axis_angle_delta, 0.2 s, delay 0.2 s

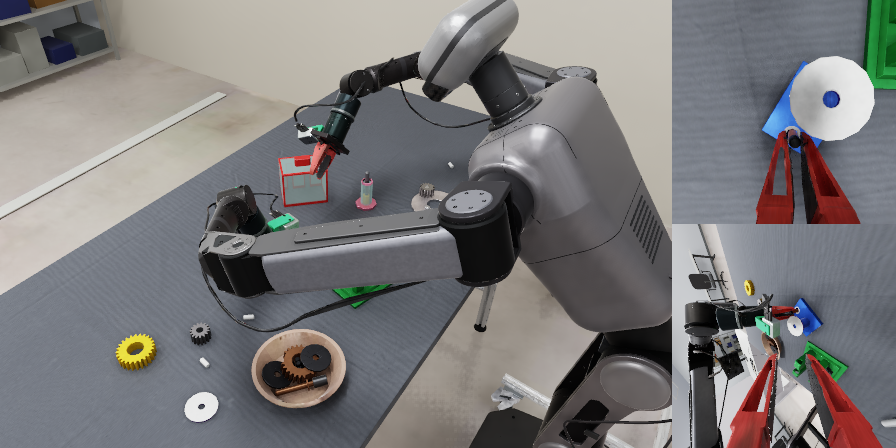R 474 -66 212, 0 74 -67, -11 -67 -74, 32. L 481 105 48, -10 -36 -93, -96 27 0, 10. Camera -140 808 906, 42 -66 -63, -84 -54 0

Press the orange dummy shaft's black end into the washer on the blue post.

right position: 0.0 0.0 0.0; rotation: 0.26 -0.48 0.83 0.1; gripper: 3.3
left position: 0.1 0.3 1.1; rotation: -0.17 0.74 0.65 0.7; gripper: 0.0
